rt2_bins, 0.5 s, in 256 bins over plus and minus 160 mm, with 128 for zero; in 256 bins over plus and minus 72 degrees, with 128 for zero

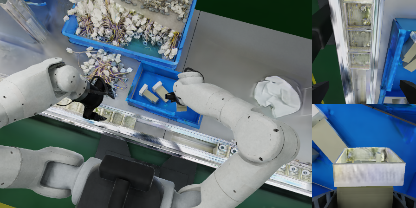R 388 -90 143, 12 5 -99, 33 -95 0, 42. L 245 167 273, 0 -41 -91, 100 0 0, 79. Camera 100 -56 1114, 24 7 -97, 28 -96 1

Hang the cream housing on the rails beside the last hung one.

0 108 176 220 130 93 180 160 128 128 128 128 128 128 0
